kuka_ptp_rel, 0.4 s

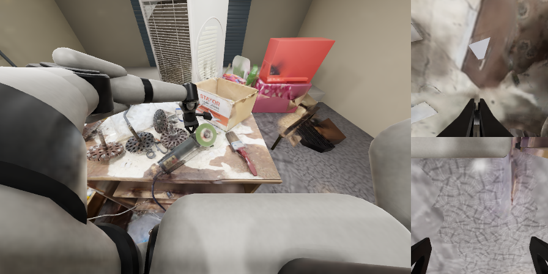R joints -34 73 -108 -115 -4 37 -3, 121 -261 -209, -1 0 -100, 100 0 -1, 89. L joints -78 30 -82 -82 26 54 -53, 522 134 25, -2 0 -100, -96 -26 2, 5. Torso joints 552. Base. Camera 64 59 459, 70 0 -72, 0 -100 0

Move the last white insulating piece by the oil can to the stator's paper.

L: PTP_REL {A1 -5.18, A2 2.09, A3 -0.75, A4 -1.62, A5 -1.17, A6 -2.70, A7 -4.21}
L: GRIP(1.1)
